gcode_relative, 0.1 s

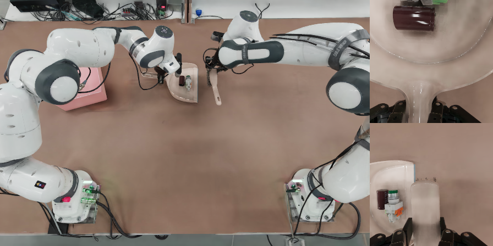R 535 -114 115, -1 26 -97, 1 -97 -26, 39. L 533 158 39, -1 15 -99, -100 -1 0, 26. Camera -94 21 1044, 36 1 -93, 0 -100 -1

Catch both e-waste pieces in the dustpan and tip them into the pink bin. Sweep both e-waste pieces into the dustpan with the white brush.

T1 G91 G1 X-0.4 Y-0.4 Z0.4 A0.0 B0.0 C0.0 S0.0
T2 G91 G1 X-1.0 Y1.6 Z2.5 A-0.6 B0.1 C0.0 S0.0
